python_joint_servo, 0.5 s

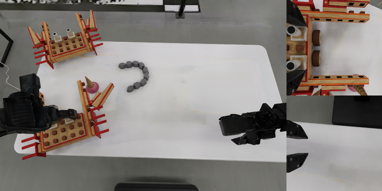R joints -85 -66 104 -137 -7 62 60, 330 -245 119, 0 0 -100, 99 14 0, 33. L joints 72 96 53 -109 142 34 53, 368 405 99, 15 7 -99, 35 -94 -1, 94. Camera 213 86 740, 39 1 -92, 2 -100 0
right.servo_j([-1.481, -1.157, 1.815, -2.390, -0.125, 1.083, 1.048])
right.gripper.move(0.033)
left.servo_j([1.250, 1.668, 0.918, -1.907, 2.476, 0.594, 0.928])
left.gripper.move(0.094)

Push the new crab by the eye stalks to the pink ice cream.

right.gripper.move(0.034)
left.servo_j([1.248, 1.724, 0.925, -1.836, 2.493, 0.610, 0.897])
left.gripper.move(0.053)
